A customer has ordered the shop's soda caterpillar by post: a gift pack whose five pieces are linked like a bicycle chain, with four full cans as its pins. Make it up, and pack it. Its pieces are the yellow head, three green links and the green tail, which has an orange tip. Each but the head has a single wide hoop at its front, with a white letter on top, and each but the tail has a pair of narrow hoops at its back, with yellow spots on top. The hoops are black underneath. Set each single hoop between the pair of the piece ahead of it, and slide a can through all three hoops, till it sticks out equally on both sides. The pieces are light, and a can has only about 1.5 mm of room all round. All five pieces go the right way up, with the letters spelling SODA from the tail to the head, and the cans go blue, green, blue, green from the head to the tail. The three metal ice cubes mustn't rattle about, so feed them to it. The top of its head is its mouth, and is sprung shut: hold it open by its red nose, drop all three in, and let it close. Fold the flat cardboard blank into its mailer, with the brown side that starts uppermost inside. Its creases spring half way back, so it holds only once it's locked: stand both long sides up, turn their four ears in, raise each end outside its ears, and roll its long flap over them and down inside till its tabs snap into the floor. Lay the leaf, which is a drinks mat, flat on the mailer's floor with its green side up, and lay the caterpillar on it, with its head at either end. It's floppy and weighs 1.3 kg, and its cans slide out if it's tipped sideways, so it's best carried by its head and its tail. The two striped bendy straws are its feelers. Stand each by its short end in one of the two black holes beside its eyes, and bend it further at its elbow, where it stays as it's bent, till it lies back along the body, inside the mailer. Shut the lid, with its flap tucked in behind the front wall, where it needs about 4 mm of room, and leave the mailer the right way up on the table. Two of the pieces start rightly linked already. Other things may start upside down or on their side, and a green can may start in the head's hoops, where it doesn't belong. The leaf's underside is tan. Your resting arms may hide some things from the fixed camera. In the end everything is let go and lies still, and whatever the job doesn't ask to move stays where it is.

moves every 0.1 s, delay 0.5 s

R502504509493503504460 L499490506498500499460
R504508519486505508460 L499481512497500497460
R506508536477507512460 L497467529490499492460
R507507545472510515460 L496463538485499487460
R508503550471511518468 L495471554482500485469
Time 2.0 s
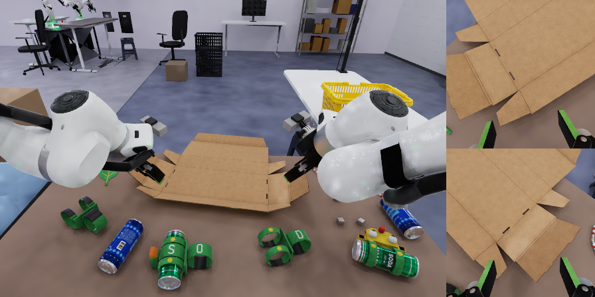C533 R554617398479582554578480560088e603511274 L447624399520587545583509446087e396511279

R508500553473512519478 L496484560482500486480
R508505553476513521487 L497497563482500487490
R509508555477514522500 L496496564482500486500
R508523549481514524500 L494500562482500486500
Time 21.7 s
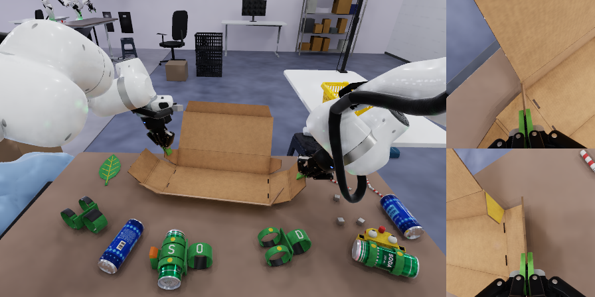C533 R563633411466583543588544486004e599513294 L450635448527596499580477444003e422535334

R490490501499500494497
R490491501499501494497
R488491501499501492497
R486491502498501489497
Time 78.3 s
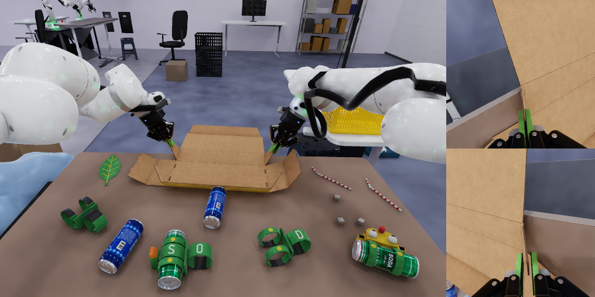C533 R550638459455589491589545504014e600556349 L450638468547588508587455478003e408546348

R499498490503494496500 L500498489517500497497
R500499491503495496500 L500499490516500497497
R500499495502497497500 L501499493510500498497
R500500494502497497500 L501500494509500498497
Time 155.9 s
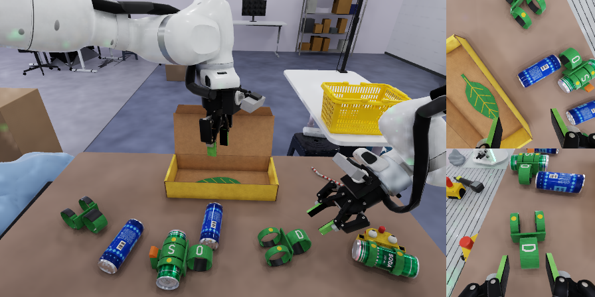C533 R558627357423562484480501598054e615512273 L497597390503599484450487414072e413519314

L498528499492537491500
L498529499493535491500
L498535497496519494500
L497540497499505499500
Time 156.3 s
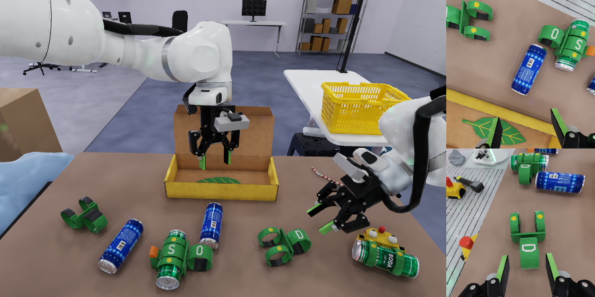C533 R558627357423562484480501598054e615512273 L495608387500597474409489459072e412522320

L498525498
L500508499
L500494502
L499497500
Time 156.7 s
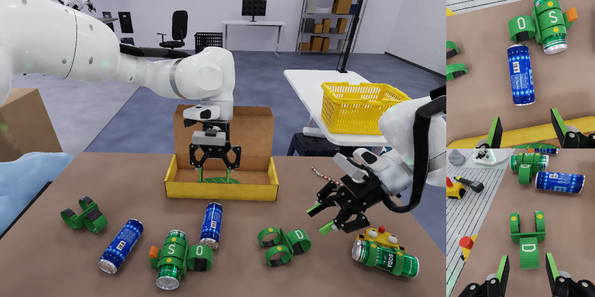C533 R558627357423562484480501598054e615512273 L494621386496594465400499509072e412529330

hold
hold
hold
hold
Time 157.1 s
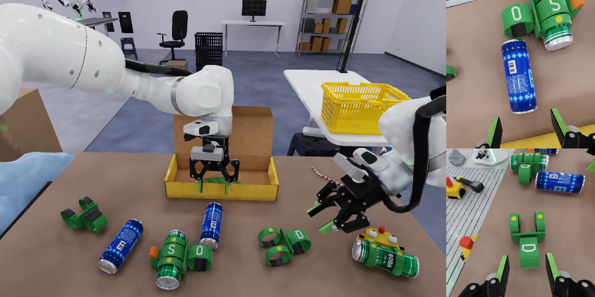C533 R558627357423562484480501598054e615512273 L494629386496594465401500511072e412530332

R498507501
R496514501
R494519501 L501515498
R494518502 L502531496
R491521500 L502542494
R487527499 L500539495
R487525498 L499524497
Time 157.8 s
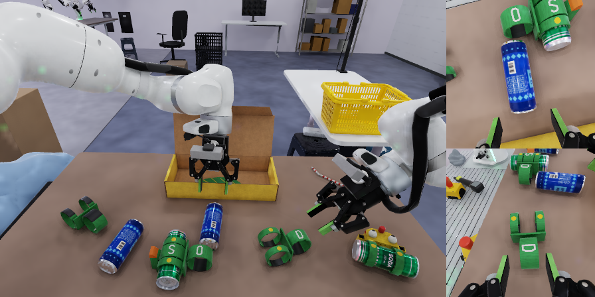C533 R557628357423562484480501598054e614511274 L493629386496594465401500511072e412531332

R491517500 L499515497
R497506502 L500508498
R498503501 L499505499
R499502500 L500502500
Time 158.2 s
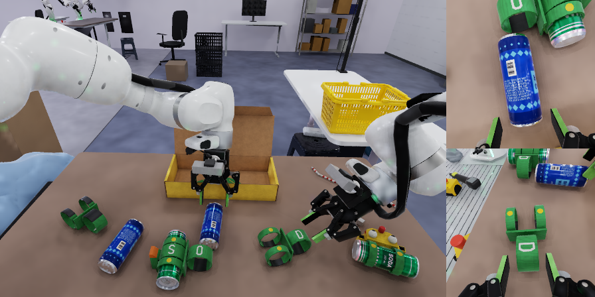C533 R555636357423561484480501598054e611511282 L494642384496593464401500512072e413533335

hold
R500500501501500500460 L500500500500500500460
R500500501501500500460 L499500500500500500460
R500501500500500500460 L499500500500500500460
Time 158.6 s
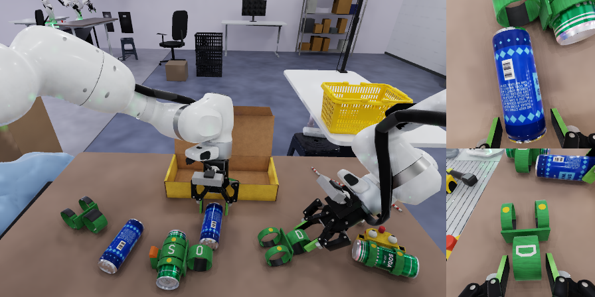C533 R552643357423562484480501598054e607512288 L494648383496593465401500512072e413534336

R500501500500500500460 L499500500500500500460
R500501500500500500466 L499500500500500500460
R500501500500500500466 L499500500500500500460
R500501500500500500466 L499500500500500500510
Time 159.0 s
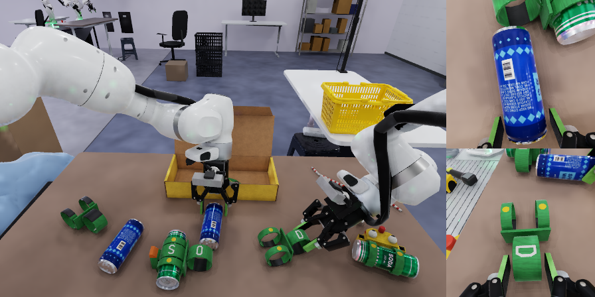C533 R551643357423562484480500598046e606512288 L494648383496593465401500512063e414535336

L499500500500500500510
L499500500500500500510
L500500500500500500505
hold
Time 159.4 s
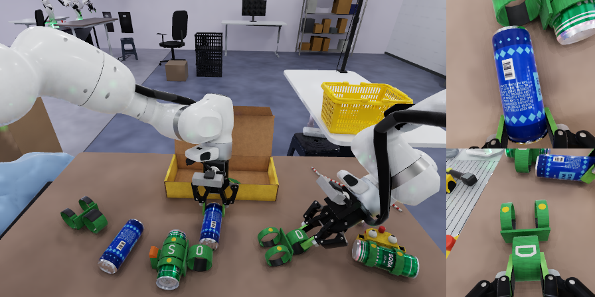C533 R551643357423561484480500598034e606512288 L494648383496593465401500512053e413535336

hold
L501499503
L502500505
L501500504
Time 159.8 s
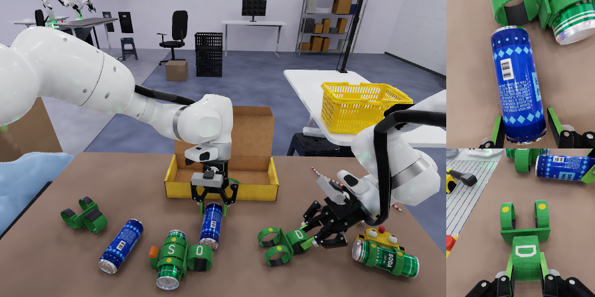C533 R551643357422561484480500598034e606512288 L494648383496593465401500512063e413535337

hold
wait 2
L500500501500500500460
L500500501500500500460
L500500500500500500460
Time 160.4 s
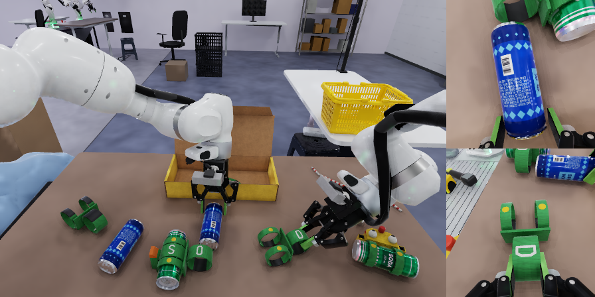C533 R551643357422561484480500598034e606512288 L494648384496593465401500512064e414535337

L500500500500500500460
L500500500500500500460
L500500500500500500460
R500489500 L500488500
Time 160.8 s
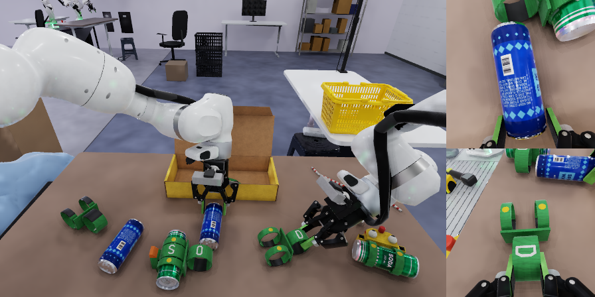C533 R551643357422561484480500598034e606512288 L494648384496594465401500512057e414535337

R500477500 L500477500
R485461494500503499490 L489468507500497500490
R471455487500506499490 L477470513499494500490
R453471479500509498490 L478498507499495499490
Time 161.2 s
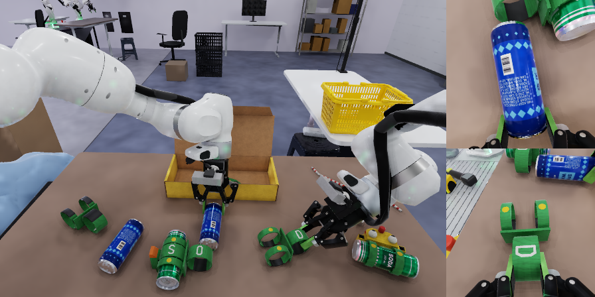C533 R551643357422561484480500598034e607512288 L494648384496594465401500512053e413535337

R445485478500511499490 L490522495499498499490
R442496478500511500490 L504529487
R444493480501510500490 L504519492
R457492486501509500490 L499504500
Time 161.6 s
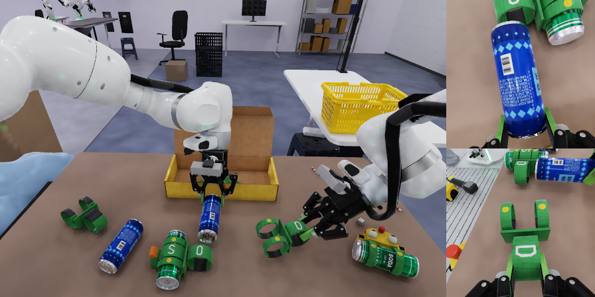C533 R547632356422561486482500598034e611511279 L491639387496594466400500509053e413532334

R467495488500507500490
R484502496500504501490
R493510500
R500509502
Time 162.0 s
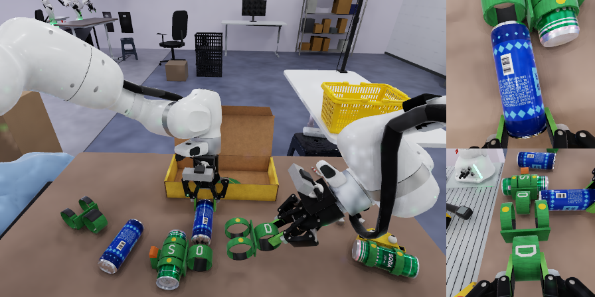C533 R525626347422562496496501600034e616512267 L487646385498593464400500506053e410531334

R500500502
R499494501
R500496500
R501498500
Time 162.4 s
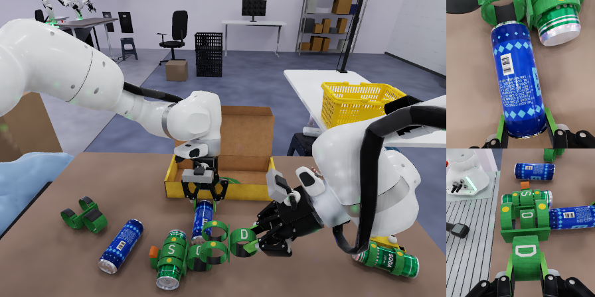C533 R514626343421562503504501600034e614512267 L487647385498594465400500506053e410532334

R501498500
R501498500
R501498500
R500498500
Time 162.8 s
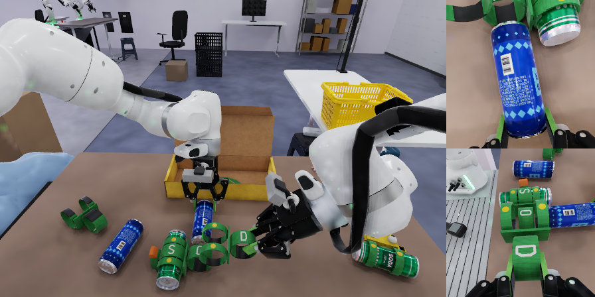C533 R513628343421562503504500600034e612511269 L487646385498594465400500506053e410531334

R500498500
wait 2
R503500501
R506501502500500499490
R503506502
R497509500
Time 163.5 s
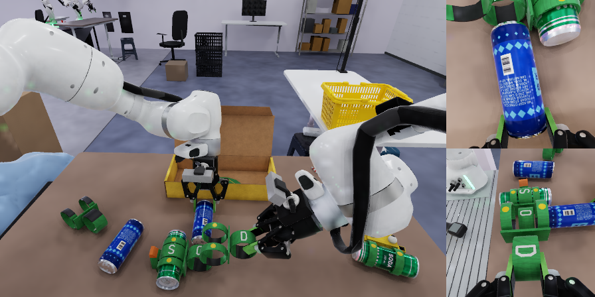C533 R513628343421562503504500600034e613511269 L487646385498594465400500506053e410531334

R490519500
R488523502
R491516503
R492511502
R491509501
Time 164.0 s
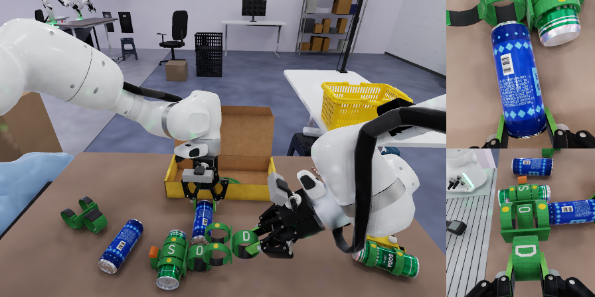C533 R515629343422562503504501600034e611511271 L487646385498594465400500506053e410531334

R491515500
R491513502
R493507502
R496503500
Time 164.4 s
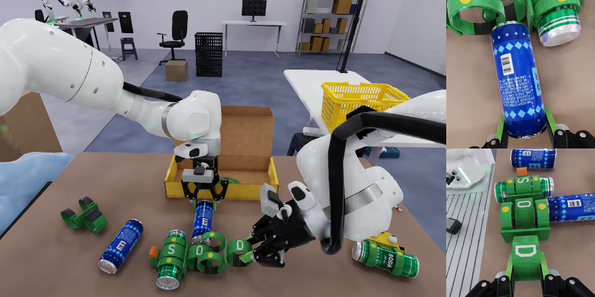C533 R512636344422563503504501600034e604511277 L487646385498594465400500506053e410531334

R495503500
R493502501
R491504501
R492504501
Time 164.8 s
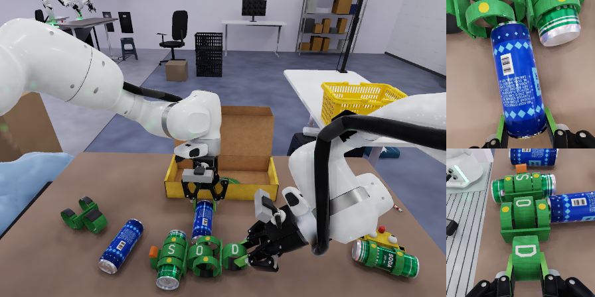C533 R509641344422562503504501600034e599511281 L487646385498594465400500506053e410531334

R494503501
R497501501
hold
hold
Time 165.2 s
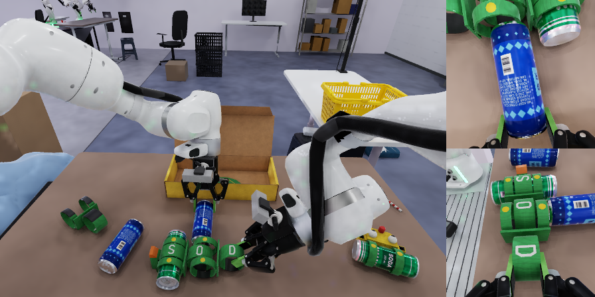C533 R507641344422562503504501600034e598511283 L487646385498594465400500506053e410531334

hold
hold
hold
hold
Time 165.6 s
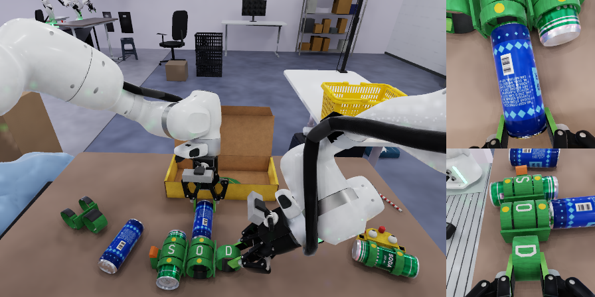C533 R505642344422562503504501600034e596511284 L487646385498594465400500506053e410531334

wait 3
L501500499
L501500497499500500490
L501501495
L501501495
L501501489
L501500484
R500500502 L501500479
R501499504 L502501475
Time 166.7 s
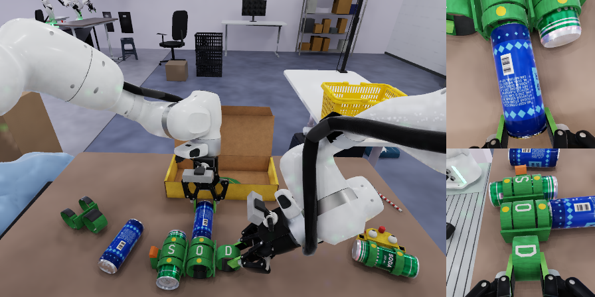C533 R505642344422562503504500600034e596511284 L487646384498593464400500506053e410531333

R501498506 L502501473
R501498506 L502501471
L499500476
R501499503 L501501472
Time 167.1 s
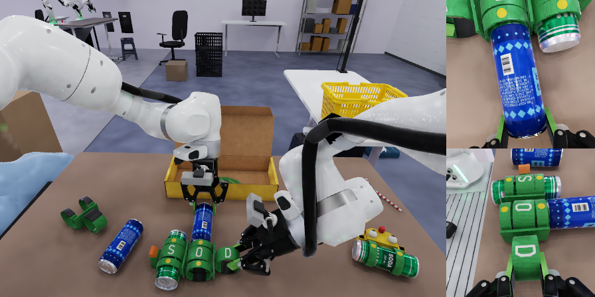C533 R505643343422562502503500600034e595511284 L487646382498594465400500506053e410530332

L501500486
L500500489
L500500486
L500501482
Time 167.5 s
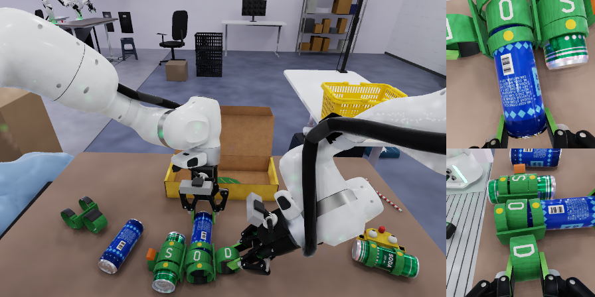C533 R505642344422562503504500600035e595511284 L487647372498593464400500506053e410526327

R501500503 L501500485
R502500505 L502500484
R502500507 L502500483497501499490
R502500507 L502500480e498497496
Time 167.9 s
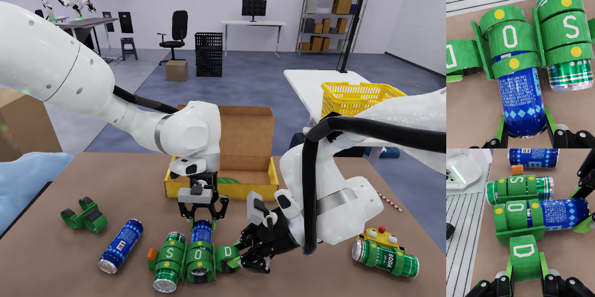C533 R505642344422562503504500600035e596511284 L487647366498593464400500505053e410523322

R503499509 L503500479
R503499511 L503500479
R504499512 L504500477
R503499513501503499490 L504500478
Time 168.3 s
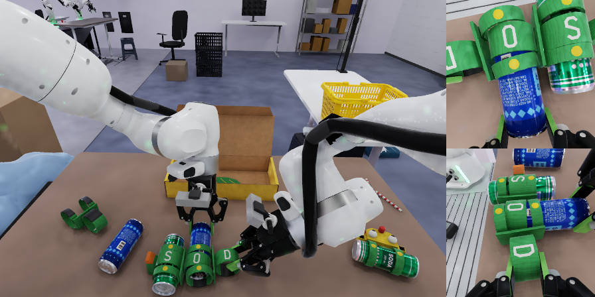C533 R504643342422562501502501600035e596511284 L486647364499594466400501505053e410522320

R503498514501503499490 L505501480497501501490
R503498515501503499490 L505501482497501501490
R503498515501503499490 L505501482497501501490
R503498515501503500490 L505501482497501500490
